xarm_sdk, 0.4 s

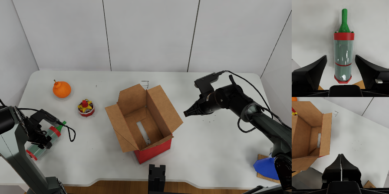R 316 -170 211, 41 21 -88, 46 -89 0, 0. L 264 445 45, 15 -7 -99, -53 -85 -2, 84. Camera -235 9 980, 62 1 -79, 2 -100 0
right.set_servo_cartesian([315.5, -169.9, 211.4, 179.9, -27.8, 27.6])
right.set_gripper_position(0)
left.set_servo_cartesian([264.1, 444.9, 45.5, -178.9, -9.4, -32.2])
left.set_gripper_position(719)

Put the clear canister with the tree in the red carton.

left.set_servo_cartesian([263.3, 438.1, 36.6, -179.9, -9.6, -32.6])
left.set_gripper_position(365)
